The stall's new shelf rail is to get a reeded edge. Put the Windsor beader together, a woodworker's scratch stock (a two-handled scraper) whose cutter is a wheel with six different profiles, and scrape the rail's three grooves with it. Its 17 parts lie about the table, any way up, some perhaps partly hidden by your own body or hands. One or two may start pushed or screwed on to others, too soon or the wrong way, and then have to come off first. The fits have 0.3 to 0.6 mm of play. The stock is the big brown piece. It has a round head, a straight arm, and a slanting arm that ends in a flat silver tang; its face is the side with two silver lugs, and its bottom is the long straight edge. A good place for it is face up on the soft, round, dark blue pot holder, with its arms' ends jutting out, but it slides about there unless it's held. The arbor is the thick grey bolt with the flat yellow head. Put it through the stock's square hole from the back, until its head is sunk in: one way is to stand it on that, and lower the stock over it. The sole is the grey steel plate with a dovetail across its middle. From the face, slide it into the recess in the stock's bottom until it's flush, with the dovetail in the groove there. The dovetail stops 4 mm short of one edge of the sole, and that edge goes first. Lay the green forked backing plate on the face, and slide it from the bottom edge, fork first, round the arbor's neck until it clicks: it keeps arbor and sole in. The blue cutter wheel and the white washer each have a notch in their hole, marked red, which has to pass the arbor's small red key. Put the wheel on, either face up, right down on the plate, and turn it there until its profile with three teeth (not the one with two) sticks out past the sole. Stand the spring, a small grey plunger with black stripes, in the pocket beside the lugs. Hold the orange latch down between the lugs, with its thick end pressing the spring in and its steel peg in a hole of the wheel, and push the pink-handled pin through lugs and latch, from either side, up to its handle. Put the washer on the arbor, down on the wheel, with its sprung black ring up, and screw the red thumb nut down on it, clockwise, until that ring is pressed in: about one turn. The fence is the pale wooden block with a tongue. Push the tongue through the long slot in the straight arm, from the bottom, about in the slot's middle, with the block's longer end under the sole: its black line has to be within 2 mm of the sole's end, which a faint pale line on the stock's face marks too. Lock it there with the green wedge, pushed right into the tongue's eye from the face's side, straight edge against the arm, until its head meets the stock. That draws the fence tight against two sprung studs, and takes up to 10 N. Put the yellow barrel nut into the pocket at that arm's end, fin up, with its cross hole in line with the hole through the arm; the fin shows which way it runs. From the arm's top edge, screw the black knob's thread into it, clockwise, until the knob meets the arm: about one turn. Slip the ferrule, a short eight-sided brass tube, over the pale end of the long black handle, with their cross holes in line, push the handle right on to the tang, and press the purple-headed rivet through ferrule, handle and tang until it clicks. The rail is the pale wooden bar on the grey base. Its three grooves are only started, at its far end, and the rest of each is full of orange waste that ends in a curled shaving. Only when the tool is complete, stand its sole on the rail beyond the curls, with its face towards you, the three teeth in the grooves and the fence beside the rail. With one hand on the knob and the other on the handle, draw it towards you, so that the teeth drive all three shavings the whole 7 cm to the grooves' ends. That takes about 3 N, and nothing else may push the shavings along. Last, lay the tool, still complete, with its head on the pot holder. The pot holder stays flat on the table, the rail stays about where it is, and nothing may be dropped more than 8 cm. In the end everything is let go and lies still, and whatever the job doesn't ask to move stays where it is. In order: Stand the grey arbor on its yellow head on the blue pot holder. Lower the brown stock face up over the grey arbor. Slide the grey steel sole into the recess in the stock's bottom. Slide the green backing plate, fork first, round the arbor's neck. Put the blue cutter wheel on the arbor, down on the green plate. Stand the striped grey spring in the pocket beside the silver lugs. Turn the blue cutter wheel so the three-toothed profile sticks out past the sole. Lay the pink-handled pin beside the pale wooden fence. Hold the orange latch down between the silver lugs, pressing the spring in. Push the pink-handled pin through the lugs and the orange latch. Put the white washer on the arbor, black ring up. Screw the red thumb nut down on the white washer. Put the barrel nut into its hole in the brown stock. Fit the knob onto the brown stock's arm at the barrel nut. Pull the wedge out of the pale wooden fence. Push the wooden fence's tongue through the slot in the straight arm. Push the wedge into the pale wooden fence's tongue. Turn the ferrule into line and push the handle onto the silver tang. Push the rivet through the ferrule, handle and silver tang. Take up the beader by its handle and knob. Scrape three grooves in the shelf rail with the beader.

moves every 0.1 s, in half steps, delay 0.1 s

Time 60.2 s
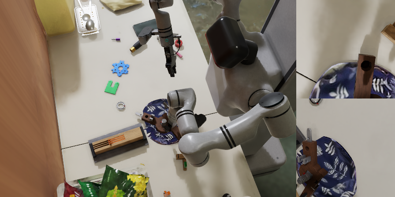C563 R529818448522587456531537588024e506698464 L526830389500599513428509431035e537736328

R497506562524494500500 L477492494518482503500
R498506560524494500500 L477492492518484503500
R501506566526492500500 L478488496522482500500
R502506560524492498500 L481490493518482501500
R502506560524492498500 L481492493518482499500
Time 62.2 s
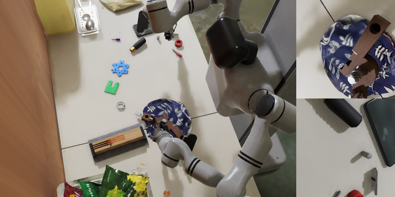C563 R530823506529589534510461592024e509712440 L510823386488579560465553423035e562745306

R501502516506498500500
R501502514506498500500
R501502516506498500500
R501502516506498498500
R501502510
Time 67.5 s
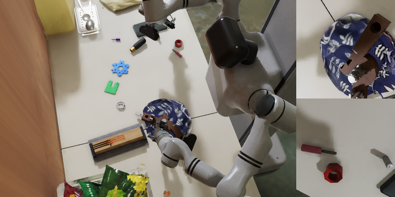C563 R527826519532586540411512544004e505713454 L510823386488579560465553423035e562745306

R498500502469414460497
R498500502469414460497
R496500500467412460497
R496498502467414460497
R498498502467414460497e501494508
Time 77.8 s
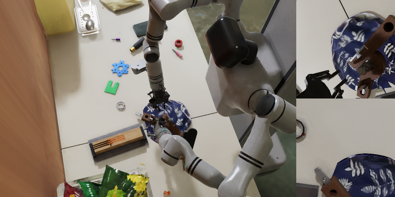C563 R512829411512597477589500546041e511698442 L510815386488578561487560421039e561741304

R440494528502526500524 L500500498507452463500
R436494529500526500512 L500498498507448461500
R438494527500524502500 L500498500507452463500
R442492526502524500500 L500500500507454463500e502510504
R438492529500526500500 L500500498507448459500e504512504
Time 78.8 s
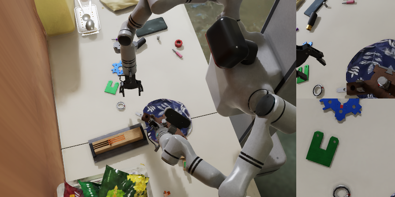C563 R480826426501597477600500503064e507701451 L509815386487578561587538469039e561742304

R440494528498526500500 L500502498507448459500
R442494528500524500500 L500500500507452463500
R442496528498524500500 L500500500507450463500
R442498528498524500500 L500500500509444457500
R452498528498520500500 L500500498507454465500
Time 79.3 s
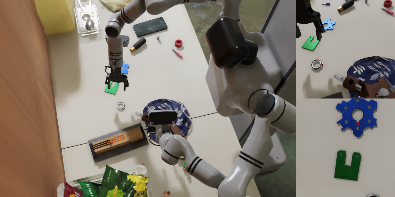C563 R464824434495597476598501480064e506706455 L510816386487579560598501519039e563742303

R461498519498516500500 L520502493505472488500
R463500519498518498500 L543504489502480502500
R479502510500510500500 L563510481502478506500e596516467
L567508479505476508500e614522474
R504502496 L565508479504478506500
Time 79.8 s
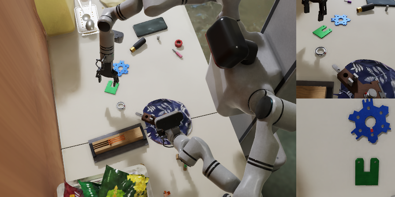C563 R457824438492597476595501470064e505711457 L521816384475576560591498541039e578743299

R500498496 L563512479505478508500
L567516479507476508500
L569520481506478506500
L543542487504486504500
L522564492502492500500
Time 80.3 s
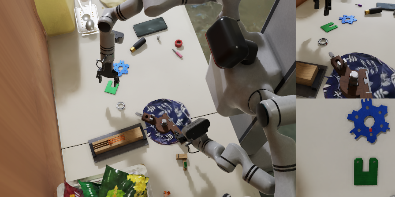C563 R457824438492597476595501470064e505711457 L536821380461571558583501555039e603747299

L510566495502494500500
L502556506
L497550510e495532520
L493532511e495526516
L493522515
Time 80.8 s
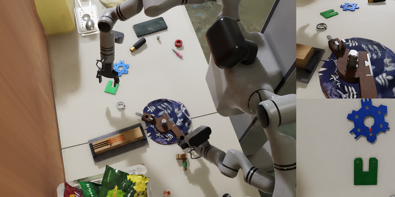C563 R457824438492597476595501470064e505711457 L536835380459571558582501557039e606752303

L491522517
L489520517
L493512511
L495508508
L495510508
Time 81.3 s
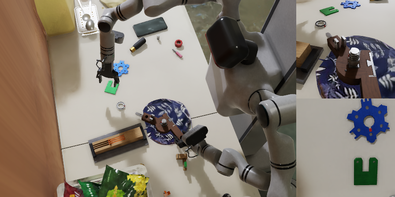C563 R457824438492597476595501470064e505711457 L534840383459571558582500558039e604756306

L495512510
L495510510
L495510510
L497508508
L498504504
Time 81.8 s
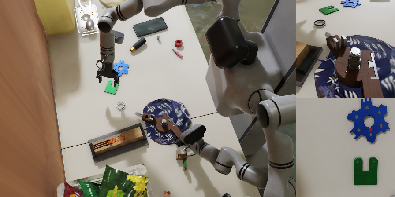C563 R457824438492597476595501470064e505711457 L533842385459571558582500557039e603759308

hold
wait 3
R503524510
R508546522
R512562529
R510556523
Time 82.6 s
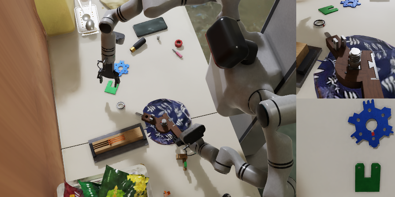C563 R458831441491597476595501470064e504715459 L533842385459571558582500557039e603759308

R509548519
R509530511
R505524508
R502526504
R506526504
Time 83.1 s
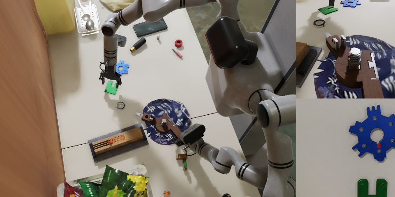C563 R458839444491597476595501470064e505723461 L533842385459571558582500557039e603759308

R506522500
R502518500
R504518500
R504518500
R504514500
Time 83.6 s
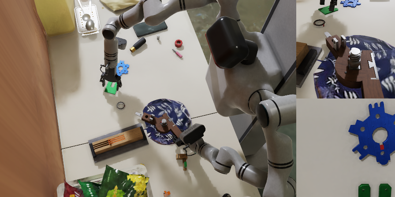C563 R458843443491597476595501470064e505728462 L533842385459571558582500557039e603759308

R504512502
R504510502
R504508502
R502504502
R502502504
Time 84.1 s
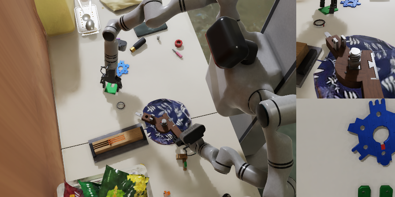C563 R458844443491597476595501470064e506731462 L533842385459571558582500557039e603759308

R504504504
R502504504
hold
hold
R502500500500500498460
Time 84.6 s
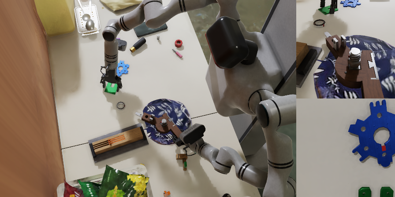C563 R459845443492597476595501470064e506731462 L533842385459571558582500557039e603759308

R502500500500500498460
R500500500500500500460
R500500500500500500460
R500500500500500500460
R500500500500500500460
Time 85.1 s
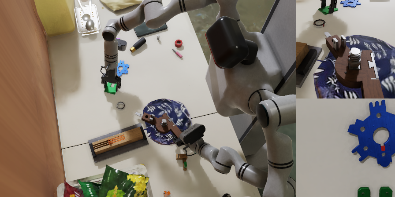C563 R459845443492597476595500470051e506731462 L533842385459571558582500557039e603759308

hold
hold
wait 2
R500480500
R500460500
R498446494498494506490
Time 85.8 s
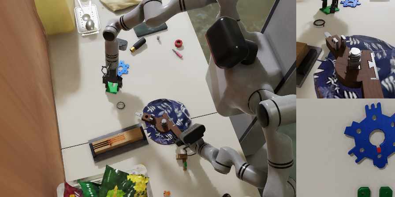C563 R461842443494597476596499471051e505727462 L533842385459571558582500557039e603759308

R499444488497486510490
R513458483493478513490
R517470481491472519490
R525476482493472521490
R521474480493472521490
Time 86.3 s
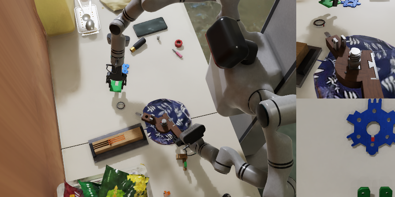C563 R467834438488594470599511494051e504712467 L533842385459571558582500557039e603759308

R521476482495474520490
R523480486495474520490
R525482486496472522490
R523482490498474522490
R525482492498476522490
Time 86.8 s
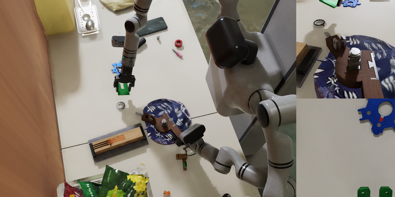C563 R475829432480590461593530522051e507708481 L533842385459571558582500557039e603759308

R523482490498474522490
R527486492498474522490
R527486488498474524490
R529486488500474524490
R527486488502474524490
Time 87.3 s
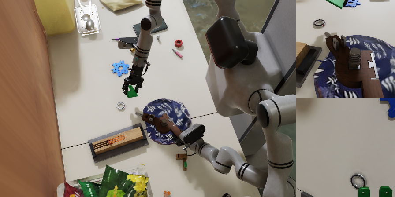C563 R484825426473584453575549544051e512713495 L533842385459571558582500557039e603759308

R527486486500474524490e530538550
R529486486500474526490e534546552
R534492494502482522490
R533490488502476526490
R535490481502476524490
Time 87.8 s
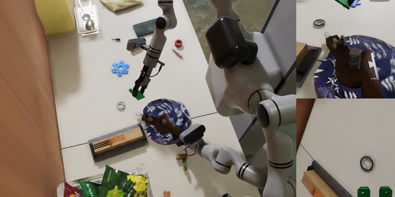C563 R492819421466576445545564562051e518722505 L533842385459571558582500557039e603759308

R537494485503480520490
R539494481509478517490
R539498483515476515490
R535498479521474511490
R531500480524474504490
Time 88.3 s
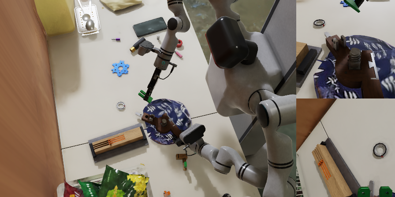C563 R502818417466578447519561577051e520728505 L533842385459571558582500557039e603759308

R526500478528474500490e445472430
R525502480530476498490e446462418
R529504480527478492490
R525502480528474494490
R521502480526474494490
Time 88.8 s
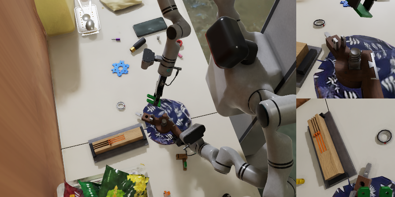C563 R510819413480591463501538592051e508718484 L533842385459571558582500557039e603759308

R524502478525474492490
R524502478525476490490
R524500476523474488490
R524502478521474488490
R526502476521478486490
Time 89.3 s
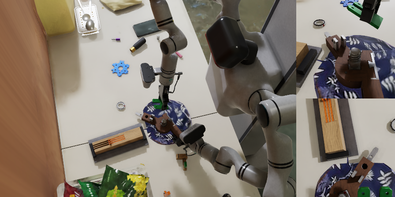C563 R517819409495598482477516596051e505706462 L533842385459571558582500557039e603759308

R528502478521478484490e511492429
R528502476519478485490e512508439
R526504478519478485490
R528504478519476483490
R531506480519476481490
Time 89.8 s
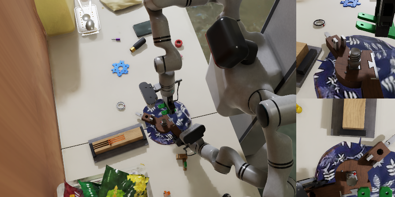C563 R524820405511599502454503589051e508708446 L533842385459571558582500557039e603759308

R531506480517478481490
R525530484513486485490
R515546487507492489490
R510538495504496494490
R504532496
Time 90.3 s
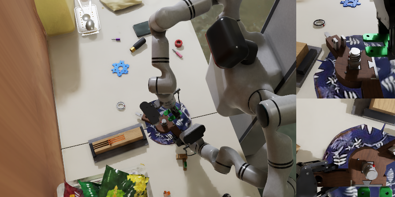C563 R529826403522597515442501581051e511719436 L533842385459571558582500557039e603759308

R496532494
R493530492
R495522492
R496518494
R494518494
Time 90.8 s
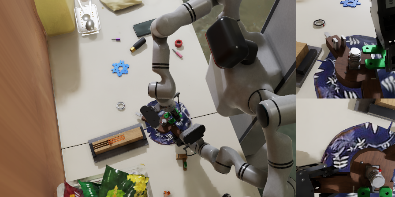C563 R529832403522596515442501581051e513724434 L533842385459571558582500557039e603759308

R491518493
R491518493
R494516494
R494514494
R494508494
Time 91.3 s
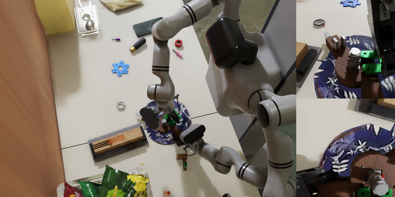C563 R528835402522596515442501581051e514726434 L533842385459571558582500557039e603759308

R494504494
R494502494
R494502494
R494502494
R496504494
R498502496
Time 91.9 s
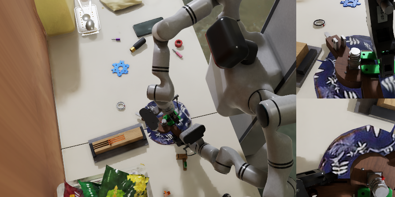C563 R528836402522597514442501582051e514727433 L533842385459571558582500557039e603759308

hold
hold
hold
L500500500500500500460
L500500500500500500460
L500502500500500500471
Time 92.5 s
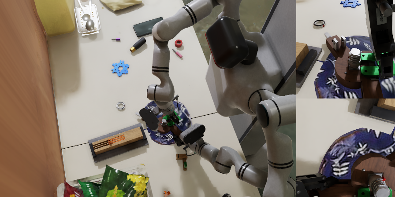C563 R528836402522597514443501582051e514727433 L533842385459571558582500557029e603759308

L500502500500500500471
L500502500500500500471
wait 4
R496502498
R494506498500502502490
R500504500
hold
